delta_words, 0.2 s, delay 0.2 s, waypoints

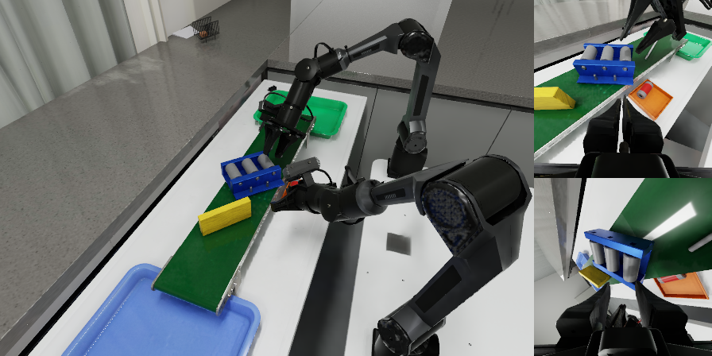R 18 536 697, -39 76 -53, 69 62 37, 39. L 60 559 565, -36 55 75, 90 1 43, 0. Camera 683, 0 67 74, 100 0 0

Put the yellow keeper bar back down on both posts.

R left 8 up 14 near 3 tipaway 6 ccw 8 tipleft 4 open 1 L right 28 up 9 near 57 cw 1
